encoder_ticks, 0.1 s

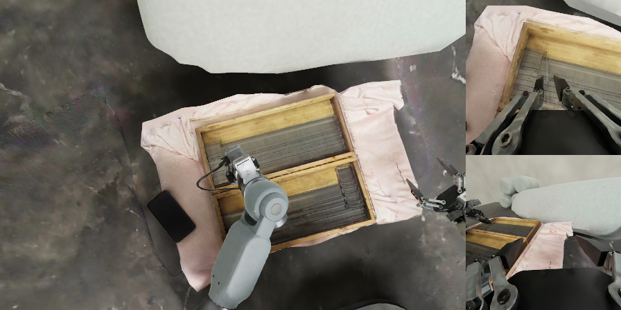R joints -102 65 53 118 29 -7 -24, 423 -318 135, 93 28 -25, 28 -96 -1, 101. L joints 25 -66 15 -89 -102 37 -80, 607 150 38, 49 11 -86, 22 -98 1, 20. Camera 474 200 1188, 12 -5 -99, -29 -96 1
883,2786,2648,3390,2378,1963,1777,101,2327,1296,2216,1034,887,2470,1134,20

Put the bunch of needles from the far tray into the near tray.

883,2786,2648,3390,2378,1963,1777,101,2298,1321,2276,1055,866,2431,1166,15
